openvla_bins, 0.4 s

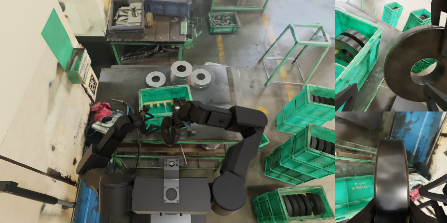R 37 75 1014, -45 56 69, -84 0 -54, 31. L -64 56 1054, 83 -1 56, 44 62 -64, 84. Camera 1245, 0 -51 -86

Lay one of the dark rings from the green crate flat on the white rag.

128 128 128 129 129 127 52 141 134 133 128 129 129 217
